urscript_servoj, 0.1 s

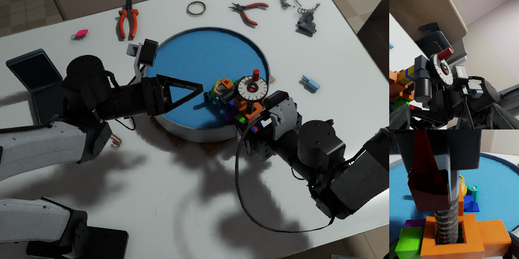R joints 43 105 18 75 0 0, 292 -29 94, 72 66 -22, 68 -73 1, 79. L joints -14 76 21 50 58 -54, 266 86 208, 31 -95 -5, -49 -20 85, 66. Camera -88 -1 737, 46 12 -88, 13 -99 -7
servoj([0.7503, 1.8355, 0.3169, 1.3021, 0.0032, -0.0053]) # right
rq_move(49) # right
servoj([-0.2499, 1.3343, 0.3659, 0.8811, 1.0039, -0.9343]) # left
rq_move(83) # left

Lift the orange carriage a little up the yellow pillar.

servoj([0.7510, 1.8291, 0.3149, 1.3098, -0.0035, -0.0047]) # right
rq_move(70) # right
rq_move(86) # left
